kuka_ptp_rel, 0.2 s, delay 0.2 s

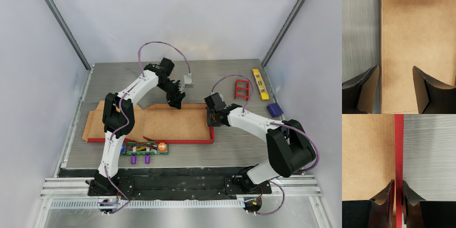R joints 27 90 51 -26 13 26, 299 -175 40, 48 0 -88, -2 -100 0, 8. L joints -30 131 119 -60 41 51, 391 -15 99, -12 -69 -71, -99 0 17, 54. Camera -112 24 853, 50 1 -87, -1 -100 -2

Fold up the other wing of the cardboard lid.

R: PTP_REL {A1 -0.52, A2 1.21, A3 1.28, A4 0.02, A5 -0.29, A6 -0.48}
R: GRIP(0.0)
L: PTP_REL {A1 2.23, A2 0.54, A3 1.92, A4 -4.66, A5 -1.94, A6 3.60}
L: GRIP(63.8)
